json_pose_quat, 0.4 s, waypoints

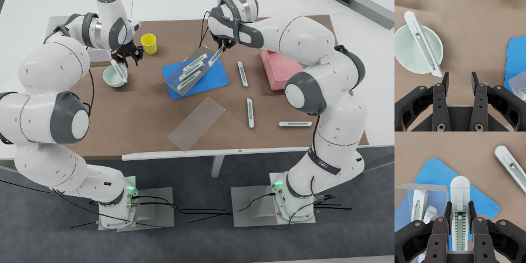R 617 -111 132, 1 0 -100, -61 -79 -1, 22. L 542 310 136, 0 4 -100, 18 -98 -4, 41. Camera -156 20 1026, 37 0 -93, -4 -100 -2
{"right": {"position": [0.617, -0.111, 0.132], "rotation": [0.003, -0.947, 0.320, -0.006], "gripper": 0.022}, "left": {"position": [0.542, 0.310, 0.136], "rotation": [0.020, -0.995, -0.093, -0.003], "gripper": 0.041}}

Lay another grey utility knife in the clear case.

{"right": {"position": [0.626, -0.017, 0.115], "rotation": [-0.002, -0.902, 0.432, 0.003], "gripper": 0.000}, "left": {"position": [0.529, 0.374, 0.129], "rotation": [0.002, -0.966, -0.258, 0.002]}}
